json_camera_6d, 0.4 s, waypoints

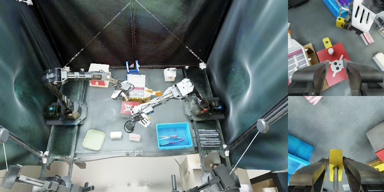R 6 169 1359, 23 36 90, -65 -63 42, 22. L -113 24 1346, 52 68 52, -49 74 -47, 26. Camera 1340, 1 -53 -85
{"right": {"position": [0.006, 0.169, 1.359], "rotation": [-0.720, 0.687, -0.093, -0.655, -0.630, 0.417], "gripper": 0.022}, "left": {"position": [-0.113, 0.024, 1.346], "rotation": [0.699, 0.005, -0.715, -0.485, 0.738, -0.469], "gripper": 0.026}}

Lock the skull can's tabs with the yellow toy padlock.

{"right": {"position": [0.018, 0.156, 1.354], "rotation": [-0.473, 0.854, -0.215, -0.870, -0.415, 0.266], "gripper": 0.010}, "left": {"position": [-0.112, 0.024, 1.346], "rotation": [0.693, 0.000, -0.721, -0.488, 0.736, -0.469], "gripper": 0.026}}
